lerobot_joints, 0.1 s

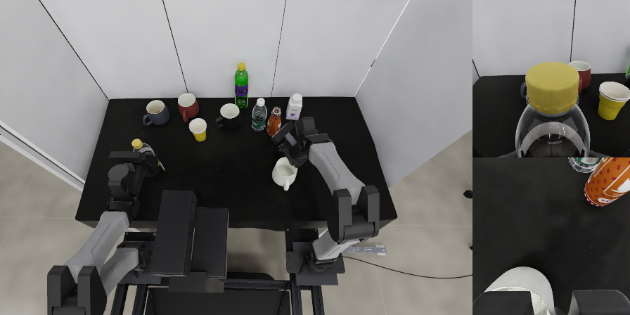R joints 8 95 70 -42 -12 -35, 349 -248 69, 35 25 -90, 70 -71 7, 7. L joints -1 57 23 23 0 0, 343 300 133, 98 -1 -20, -1 -100 0, 58. Camera -95 -45 934, 48 2 -88, 1 -100 -2
{"right_j1.pos": 7.8, "right_j2.pos": 95.0, "right_j3.pos": 70.4, "right_j4.pos": -42.4, "right_j5.pos": -11.7, "right_j6.pos": -35.4, "right_grip.pos": 10, "left_j1.pos": -0.5, "left_j2.pos": 57.3, "left_j3.pos": 22.7, "left_j4.pos": 22.8, "left_j5.pos": 0.2, "left_j6.pos": 0.1, "left_grip.pos": 79}

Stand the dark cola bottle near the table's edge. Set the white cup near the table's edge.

{"right_j1.pos": 7.9, "right_j2.pos": 94.1, "right_j3.pos": 70.4, "right_j4.pos": -42.1, "right_j5.pos": -11.6, "right_j6.pos": -35.4, "right_grip.pos": 0, "left_j1.pos": -0.5, "left_j2.pos": 57.3, "left_j3.pos": 22.7, "left_j4.pos": 22.8, "left_j5.pos": 0.2, "left_j6.pos": 0.1, "left_grip.pos": 23}
